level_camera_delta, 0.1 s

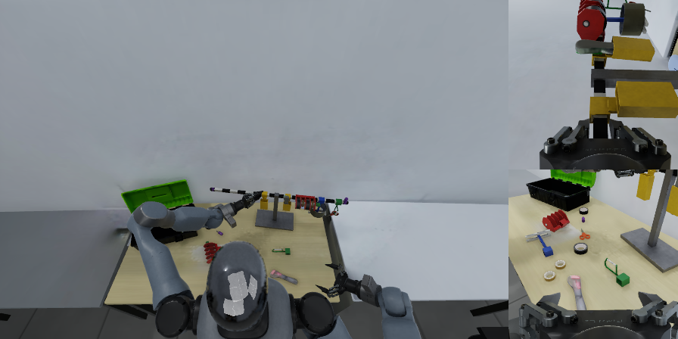R 269 1040 296, -67 57 47, 57 0 82, 103. L 12 966 702, 85 0 53, 0 100 -1, 27. Camera 1242, -2 74 68, 100 3 0

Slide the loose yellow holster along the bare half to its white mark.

R500500500 L506500499500500500473
